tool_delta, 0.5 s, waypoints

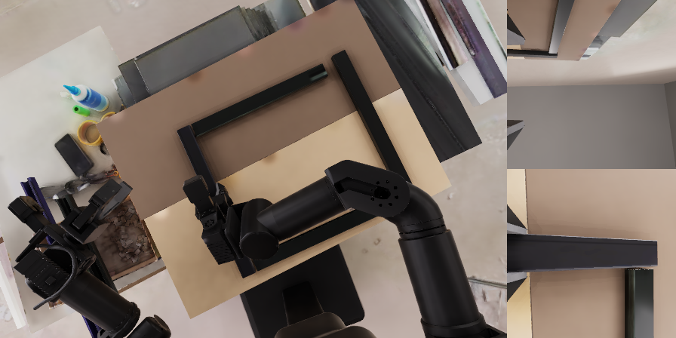R -136 870 -28, -21 86 46, 91 0 42, 37. L -282 636 -8, 62 15 77, 16 -99 6, 73. Camera 919, -3 100 4, 100 3 0

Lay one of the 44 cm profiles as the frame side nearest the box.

R497499506500500500463 L500500500500500500501
